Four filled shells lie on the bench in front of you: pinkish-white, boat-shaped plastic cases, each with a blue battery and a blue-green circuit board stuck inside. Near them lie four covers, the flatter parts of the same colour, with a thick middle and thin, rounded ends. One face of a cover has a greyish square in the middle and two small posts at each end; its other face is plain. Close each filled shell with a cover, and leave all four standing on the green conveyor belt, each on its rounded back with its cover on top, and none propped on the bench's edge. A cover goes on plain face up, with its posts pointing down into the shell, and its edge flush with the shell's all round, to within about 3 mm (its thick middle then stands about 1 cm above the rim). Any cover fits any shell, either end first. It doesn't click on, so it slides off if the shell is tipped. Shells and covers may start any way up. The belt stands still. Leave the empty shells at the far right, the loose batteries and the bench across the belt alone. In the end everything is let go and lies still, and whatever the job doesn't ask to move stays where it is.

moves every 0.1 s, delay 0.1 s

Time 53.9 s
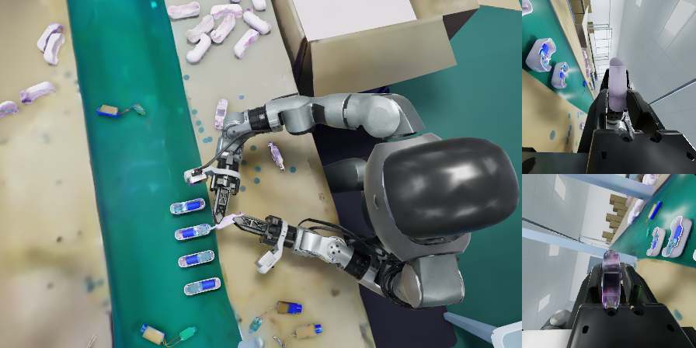C578 R478685261486493401479598496026e520668318 L485687265406481527521402503025e570694232

R501502499501500500513
hold
hold
hold
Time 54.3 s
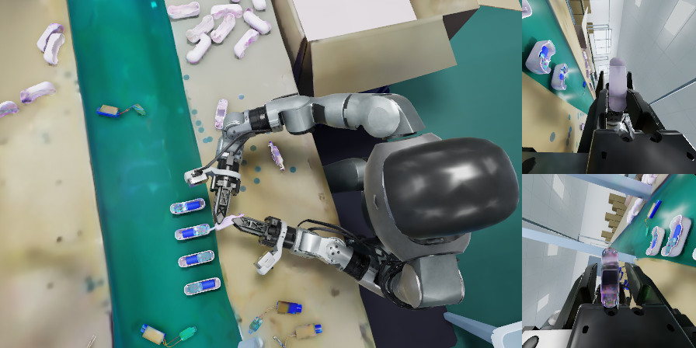C578 R478685261487494401479598497039e520668319 L485687265406480527521402503025e570694232

hold
R503502514501499501510 L498502500495500497490
R506504527503498501510 L496504499490500495490
R510510525510494505505 L495504499487500495490
R513513515515490507500 L496503500486500495490
R513516508519488509500 L496504500486500495490
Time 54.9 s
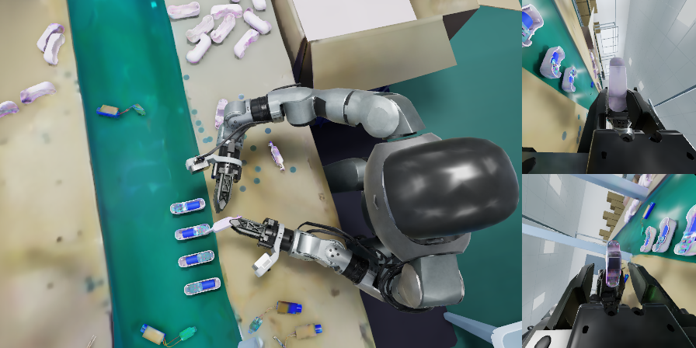C578 R480686269489499401475597502048e521667323 L483689264405490528514402514025e569694230

R511516507520488509500 L496503500486500495490
R509517508520488509500 L496504500485500494490
R508517510520488509500 L496504500485500494490
R506518513521489510500 L495504500485501494490
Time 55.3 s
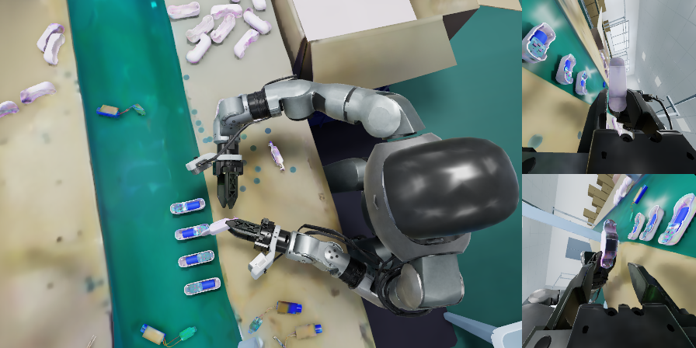C578 R483691271502521402463591518048e519663324 L481691263404503528506405530025e566693227

R505517516521489510500 L495504499486501495490
R504516518521490510500 L496504499486501495490
R502515520521490509500 L496505499485500494490
R501515522521490509500 L495504499485500494490
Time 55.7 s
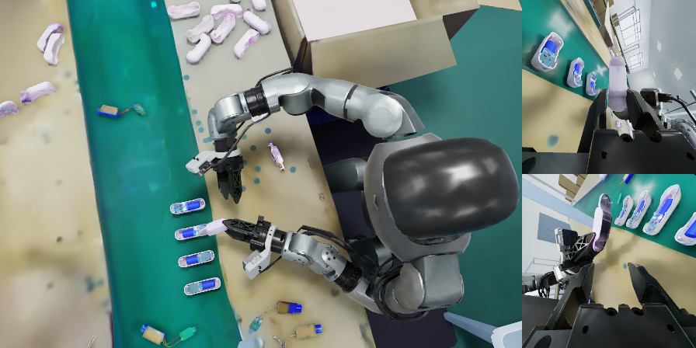C578 R485696276511544411450580533048e518659326 L479693263405515528499411546025e562692225

R500514524521490509500 L495504499485500494490
R498514527522490509500 L495505498485500494490e490498500
R497514529522490509500 L495505498485500495490e490498501
R495514531522491509500 L494505495485500495490
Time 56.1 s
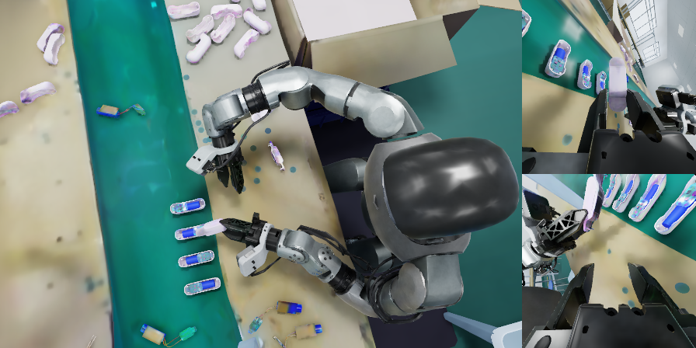C578 R485700284515565425437565543048e517655326 L478696263407528525493421561025e558691224

R495514533522491509500 L493504495485499495490
R493514535522491509500 L494506495485499494490
R492514536523490509500 L494507495485499494490
R491513538523490508500 L495508496485500493490
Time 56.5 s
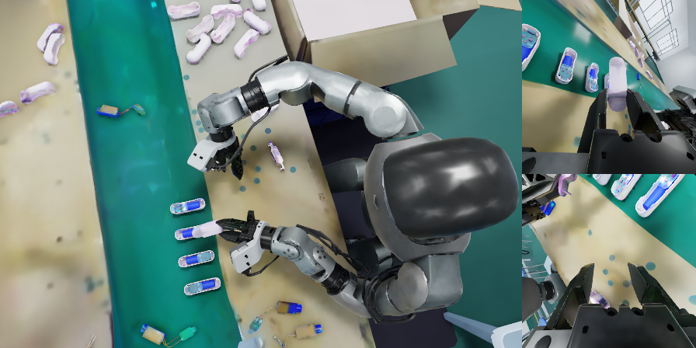C578 R483704294515582445426546548048e516652327 L476697262409537520488433573025e553690224

R491512539523490508500 L494508495484499493490
R491511540522490507500 L494507495485499493490
R491510541522489507500 L494508496485499493490
R490507541522489506500 L495508496485500493490
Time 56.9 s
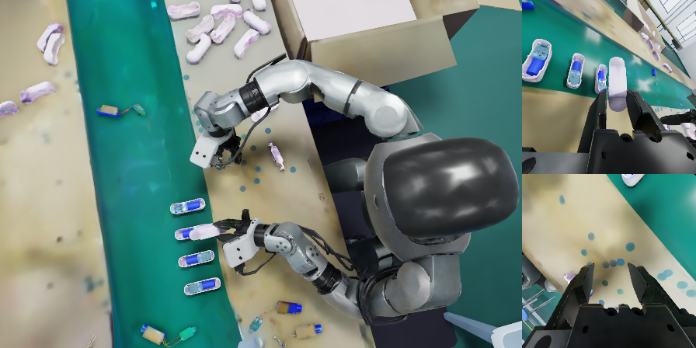C578 R482709305514594468416528546048e516651327 L474699260413547511483449584025e548687224

R490505542523488506500 L495507496485500493490
R490502543523488505500 L494507496486500493490
R491501542523488504500 L494507496486499493490
R490497542523488503500 L494507496486499493490
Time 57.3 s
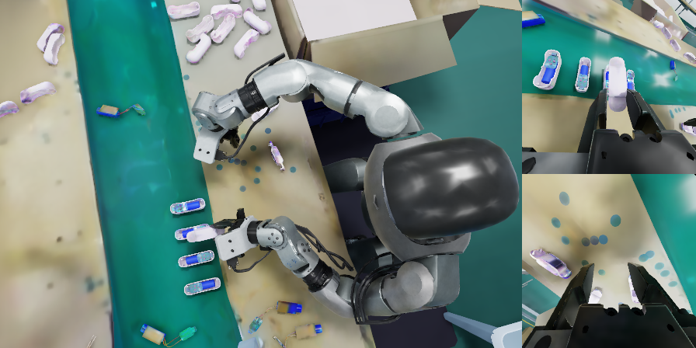C578 R479711315512599490409515538048e516650326 L472701259416554503480464591025e543685225

R490495542523488502500 L494507496485499493490
R493495530516492502500 L496505496490500496490
R494495526515493501500 L497504496491500496490
R494493525515493501500 L496502497492500496490
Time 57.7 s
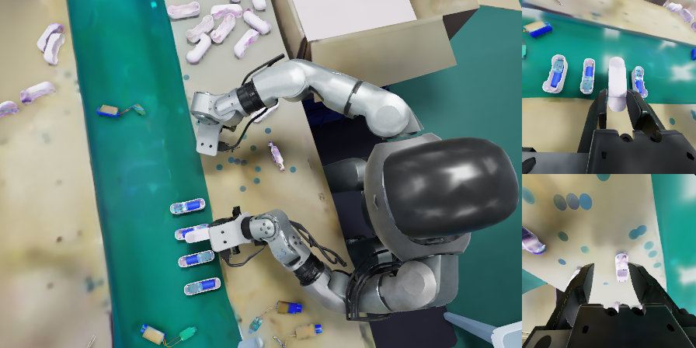C578 R477710327509599514404505526048e515649325 L471704259421561494478481596025e538682228

R493492527516493501500 L495502496491499496490
R495494520511495501500 L497501498495499497490
R495494518510496501500 L497501498495499498490
R495493516509496501500 L496499497495499499490
